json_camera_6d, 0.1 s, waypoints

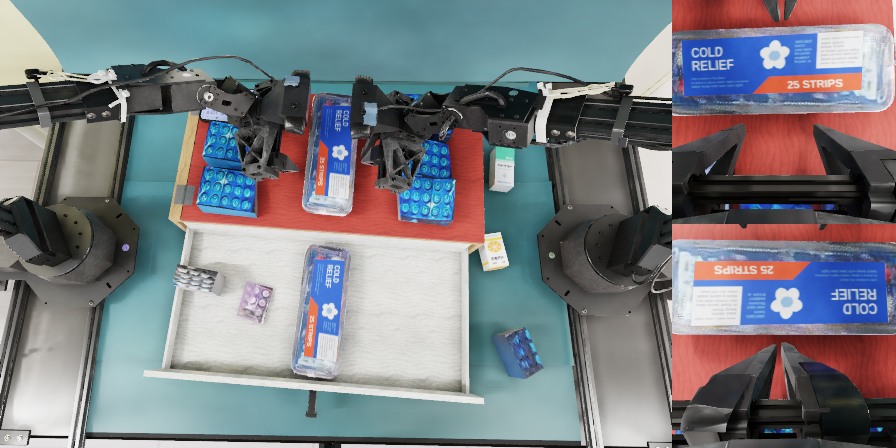R 52 -112 731, -52 18 83, 8 -96 26, 0. L -67 -126 728, 52 25 81, -9 97 -24, 63. Camera 806, 1 -28 -96
{"right": {"position": [0.052, -0.112, 0.731], "rotation": [-0.849, -0.200, -0.489, 0.079, -0.963, 0.258], "gripper": 0.000}, "left": {"position": [-0.067, -0.126, 0.728], "rotation": [0.847, -0.055, -0.529, -0.089, 0.966, -0.244], "gripper": 0.063}}

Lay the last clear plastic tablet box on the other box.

{"right": {"position": [0.058, -0.103, 0.706], "rotation": [-0.854, -0.227, -0.468, 0.106, -0.957, 0.270], "gripper": 0.000}, "left": {"position": [-0.078, -0.112, 0.707], "rotation": [0.860, -0.071, -0.505, -0.081, 0.959, -0.273], "gripper": 0.064}}
